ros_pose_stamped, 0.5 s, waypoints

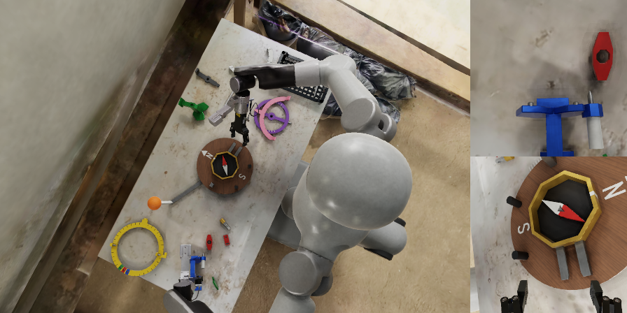R 350 -110 99, -24 66 -71, 80 -28 -53, 69. L 284 489 81, 2 0 -100, -88 -47 -1, 39. Camera 256 127 1434, 6 -12 -99, -91 -42 0
right_pose: {position: {x: 0.3502, y: -0.1101, z: 0.0991}, orientation: {x: -0.798, y: -0.469, z: -0.071, w: 0.373}}
right_gripper: {position: 0.0694}
left_pose: {position: {x: 0.2843, y: 0.4887, z: 0.0814}, orientation: {x: -0.857, y: 0.516, z: -0.007, w: 0.003}}
left_gripper: {position: 0.0387}

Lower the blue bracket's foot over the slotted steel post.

right_pose: {position: {x: 0.3504, y: -0.1105, z: 0.0986}, orientation: {x: -0.798, y: -0.469, z: -0.071, w: 0.372}}
left_pose: {position: {x: 0.2823, y: 0.4881, z: 0.0491}, orientation: {x: -0.857, y: 0.516, z: -0.001, w: 0.002}}
left_gripper: {position: 0.0396}
